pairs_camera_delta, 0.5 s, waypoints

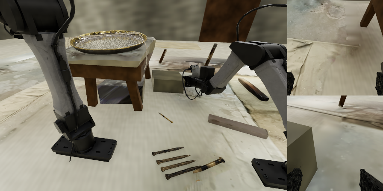R 278 -113 859, -31 -32 90, 95 -15 27, 68. L -421 -244 550, 11 7 99, 99 9 -12, 94. Camera 385, 1 -86 -51

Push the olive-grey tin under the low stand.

R: position x=-17 y=+0 z=-4 rotation rx=-0.1 ry=+1.4 rz=+1.4 grip=+1
